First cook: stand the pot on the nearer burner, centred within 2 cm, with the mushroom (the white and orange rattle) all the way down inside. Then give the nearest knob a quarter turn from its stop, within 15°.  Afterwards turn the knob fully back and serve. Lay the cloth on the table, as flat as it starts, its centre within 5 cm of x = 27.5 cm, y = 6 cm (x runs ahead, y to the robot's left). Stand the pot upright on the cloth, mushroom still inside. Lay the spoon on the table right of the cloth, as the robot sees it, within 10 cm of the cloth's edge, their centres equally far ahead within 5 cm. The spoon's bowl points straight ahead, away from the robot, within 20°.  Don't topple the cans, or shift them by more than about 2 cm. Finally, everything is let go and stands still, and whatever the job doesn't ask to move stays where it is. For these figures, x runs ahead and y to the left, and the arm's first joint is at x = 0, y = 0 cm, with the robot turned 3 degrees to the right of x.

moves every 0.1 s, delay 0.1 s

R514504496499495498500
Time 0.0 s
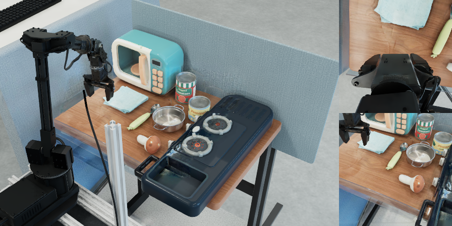C537 R452692519502600499407502537056

R527509491497490497500
R543511489497485495488
R555511486497481494488
R557511486498483495486
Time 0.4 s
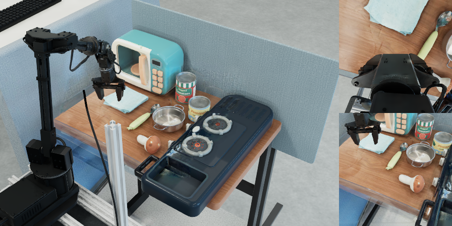C537 R465693516511599499401511511045

R555510488500485495491
R548508489500487495490
R543507489500489495493
R534510491500490496493
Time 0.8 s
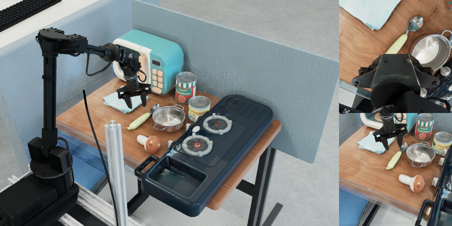C537 R482695513518598502402518489034

R527513491500492498495
R515517492499496500500
R506520492498501502500
R500513496
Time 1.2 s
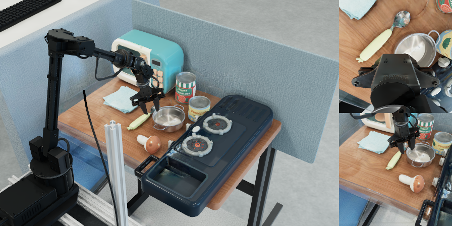C537 R490699511521598505405522479028

R499506499
R499503499
R499504499
R499504499
R500504498
R500504498
R500504499
R499504499
R499504498
R500504499
R500504498
R500504499
R500504499
R499504499
R499504498
R499504499
R500504499
R500504499
R499504499
R499504499
R499505498
R500504498
R500504499
R500504499
R499504499
R499504498
R501506500
R503509501500501501500
R503511501
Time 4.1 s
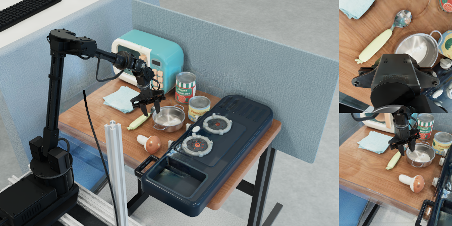C537 R490700511520598504404521479028

R503511501
R504511501
R504509501
R504509500
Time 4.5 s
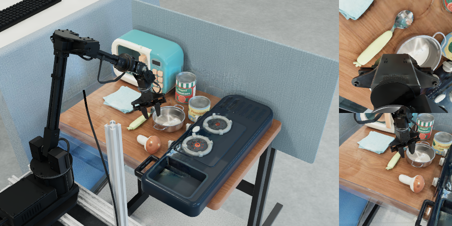C537 R491703511520598503404520479028

R505510500
R504510500
R503510500
R504510500
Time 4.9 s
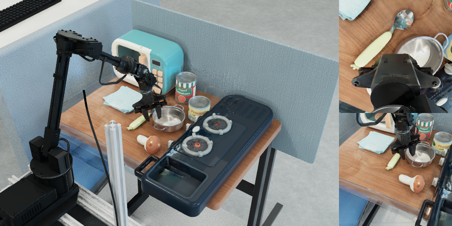C537 R492705511520598503404520479028

R504510500
R503510499
R504510499
R504509499
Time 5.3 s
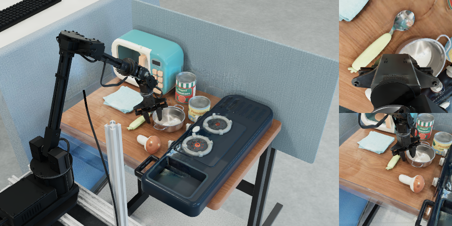C537 R492708512520598504404520479028

R503510499
R504511500
R503510499
R503507499
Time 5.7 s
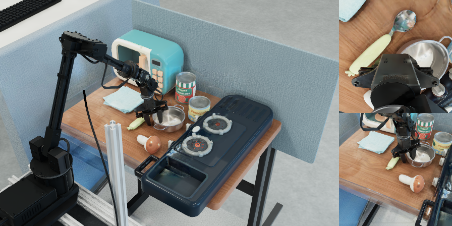C537 R493710512520598504404520479028

R503508499
R503510499
R502512498
R500500500500500500500
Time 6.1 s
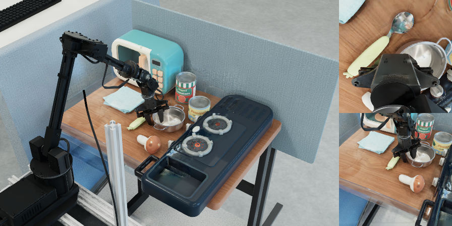C537 R493710513521598505405521479028

R500500500
R501503500
R500503499
R499498492499501501490
R497492486498502502490
R498496490498502502476
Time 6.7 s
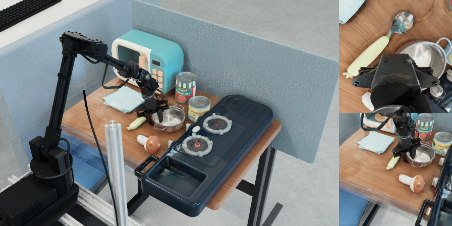C537 R493709512521598505405522480019

R500501497499501501480
R499505498499501502492
R499504498499501502492
R500503498499501501492
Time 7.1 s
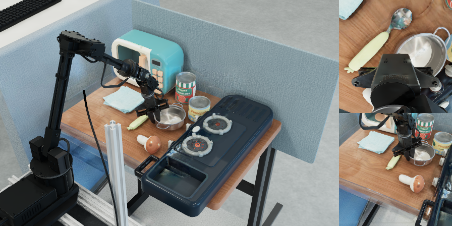C537 R493708511521598505405522480008

R499503498
R499504498
R499504498
R500503498
R499504498
R499504498
R499504498
R499503498
R500503498
R499504498
R499504498
R500503498
R499503499
R499503498
R500504498
R499503499
R499504498
R500504498
R500503498
R499503498
R499503498
R499503499
R499504498
R500504498
R502487500501501500492
R506469502502500499492
R508459487501495499492
R511456472501490500492
R515467457500487501492
